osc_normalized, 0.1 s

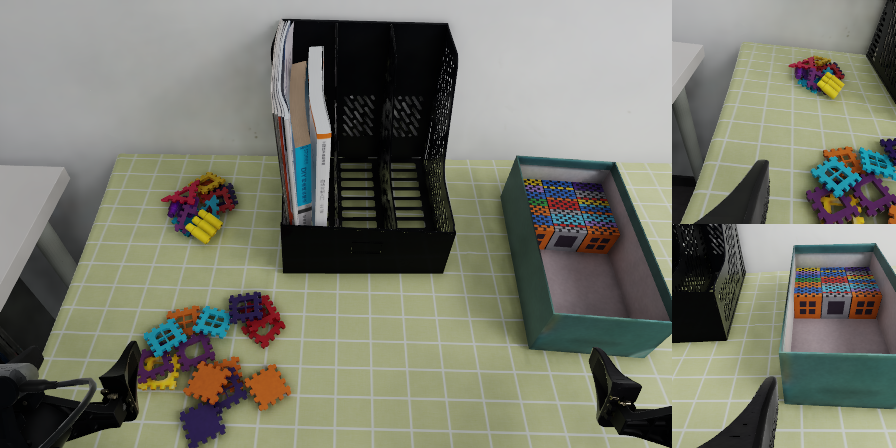R 169 -293 151, 93 2 -36, 1 -100 -5, 100. L 170 292 143, 94 -3 -35, 1 -99 11, 100. Camera -55 34 629, 65 -1 -76, 1 -100 1

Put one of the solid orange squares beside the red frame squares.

[0.000, 0.000, 0.000, 0.000, 0.000, 0.000, -1.00, 0.001, -0.017, 0.010, 0.013, 0.036, -0.027, -0.20]
